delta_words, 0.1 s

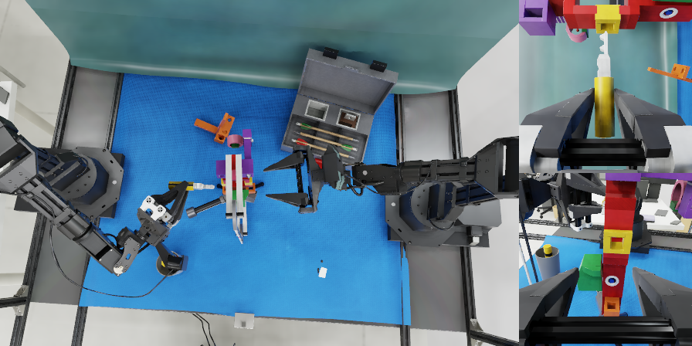R 33 811 189, -100 5 -8, -8 -5 100, 51. L -155 794 173, 63 1 77, 0 100 -2, 17. Camera 1047, 1 97 25, 100 -1 0

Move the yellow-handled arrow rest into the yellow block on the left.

R down 5 away 8 tipnear 3 cw 1 tipright 2 open 1 L right 3 down 4 away 9 tipaway 2 ccw 4 close 17
